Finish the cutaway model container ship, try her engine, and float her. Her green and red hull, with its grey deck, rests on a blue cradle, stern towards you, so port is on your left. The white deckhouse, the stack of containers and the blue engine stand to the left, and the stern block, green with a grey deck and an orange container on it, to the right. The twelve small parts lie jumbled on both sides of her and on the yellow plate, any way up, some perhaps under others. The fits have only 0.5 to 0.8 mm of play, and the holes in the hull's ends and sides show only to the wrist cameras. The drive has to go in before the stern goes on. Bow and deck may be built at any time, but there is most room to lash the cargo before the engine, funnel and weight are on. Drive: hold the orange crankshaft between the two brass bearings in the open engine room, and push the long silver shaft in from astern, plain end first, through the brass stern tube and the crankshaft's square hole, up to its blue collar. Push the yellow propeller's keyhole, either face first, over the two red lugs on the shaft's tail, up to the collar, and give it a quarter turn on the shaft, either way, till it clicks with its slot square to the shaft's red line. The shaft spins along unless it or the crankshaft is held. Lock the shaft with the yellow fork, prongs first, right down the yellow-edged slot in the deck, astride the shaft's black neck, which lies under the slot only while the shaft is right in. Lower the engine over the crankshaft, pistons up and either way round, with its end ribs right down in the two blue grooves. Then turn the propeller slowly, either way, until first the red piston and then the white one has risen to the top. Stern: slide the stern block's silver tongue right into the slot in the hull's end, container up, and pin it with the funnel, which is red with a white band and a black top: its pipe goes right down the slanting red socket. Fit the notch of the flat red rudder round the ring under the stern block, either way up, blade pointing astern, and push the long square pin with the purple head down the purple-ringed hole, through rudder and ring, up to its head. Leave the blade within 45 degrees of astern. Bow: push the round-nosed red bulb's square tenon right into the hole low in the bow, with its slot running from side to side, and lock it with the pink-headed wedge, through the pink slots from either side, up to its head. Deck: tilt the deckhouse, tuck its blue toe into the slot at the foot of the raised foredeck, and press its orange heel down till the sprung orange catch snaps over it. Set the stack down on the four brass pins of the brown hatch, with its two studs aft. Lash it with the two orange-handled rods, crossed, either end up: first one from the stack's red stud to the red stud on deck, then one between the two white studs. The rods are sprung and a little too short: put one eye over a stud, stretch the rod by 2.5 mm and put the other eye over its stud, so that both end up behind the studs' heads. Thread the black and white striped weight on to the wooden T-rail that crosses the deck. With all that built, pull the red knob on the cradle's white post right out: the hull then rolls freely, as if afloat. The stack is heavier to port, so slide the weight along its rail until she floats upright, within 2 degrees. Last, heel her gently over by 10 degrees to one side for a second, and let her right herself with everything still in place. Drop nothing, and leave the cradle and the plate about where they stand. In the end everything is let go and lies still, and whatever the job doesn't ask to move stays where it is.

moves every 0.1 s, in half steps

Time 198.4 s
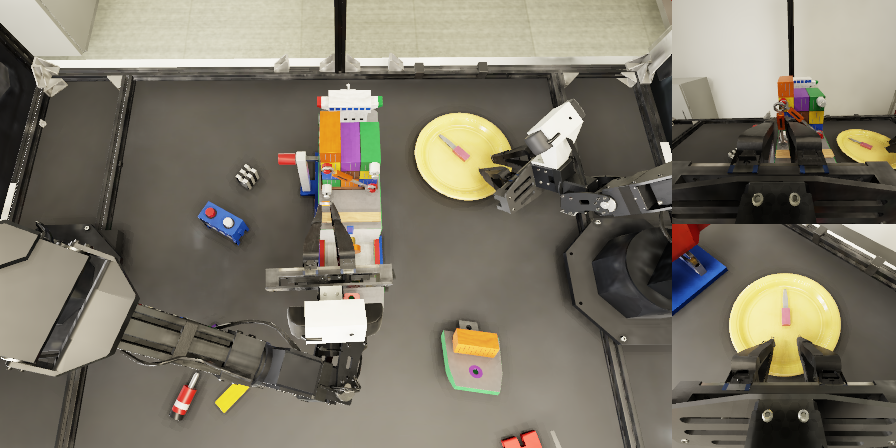C571 R565661333449566556574501567030 L496620300496490599600505504010

L501502504
hold
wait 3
L499502501
L499500501
L498500504
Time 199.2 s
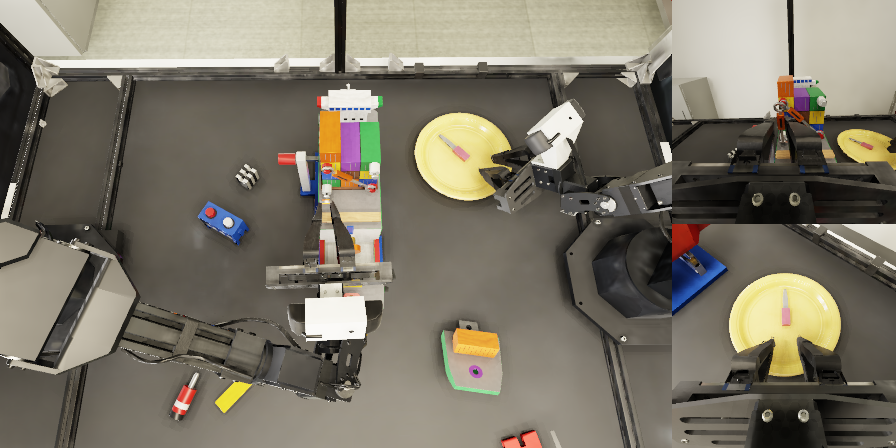C571 R565661333449566556574501567030 L496620300496490599600506504010

L500500506
L498498507
L500498508
L500496508
L500494506
